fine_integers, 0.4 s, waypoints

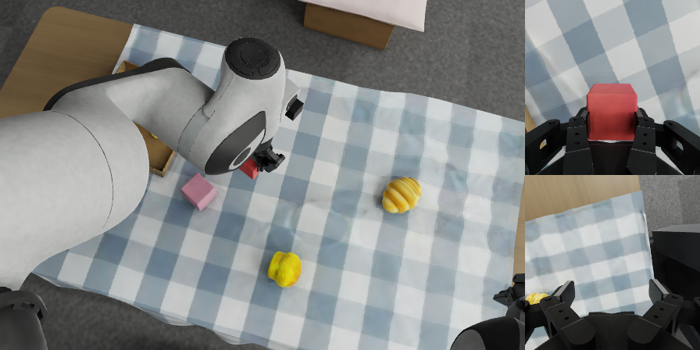R 350 -338 244, 0 0 -100, -97 24 0, 85. L 577 63 98, -1 3 -100, -43 -90 -3, 41. Camera 267 -35 903, 33 8 -94, 24 -97 0
34962,-33772,24401,19343,-24726,28,8497,57676,6317,9803,-30312,6936,241,4071

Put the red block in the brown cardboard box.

34961,-33796,24401,19344,-24723,17,8498,56797,24558,10481,-31266,3098,85,81
